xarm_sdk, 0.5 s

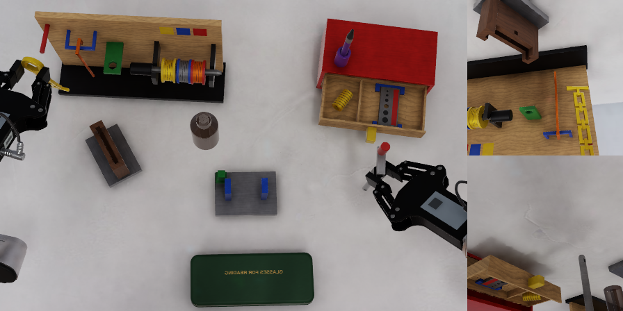R 359 -140 126, 56 63 -54, -74 67 1, 16. L 434 280 187, 88 -17 -45, 19 98 0, 25. Camera 157 26 916, 26 2 -96, 7 -100 0
right.set_servo_cartesian([358.6, -139.8, 126.2, 179.1, 57.1, -132.8])
right.set_gripper_position(209)
left.set_servo_cartesian([434.2, 280.2, 187.2, 179.8, 63.3, 168.7])
left.set_gripper_position(323)

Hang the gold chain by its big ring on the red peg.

right.set_servo_cartesian([358.4, -139.7, 126.2, 179.1, 57.1, -132.9])
right.set_gripper_position(119)
left.set_servo_cartesian([445.2, 283.1, 160.9, 180.4, 63.6, 169.0])
left.set_gripper_position(0)
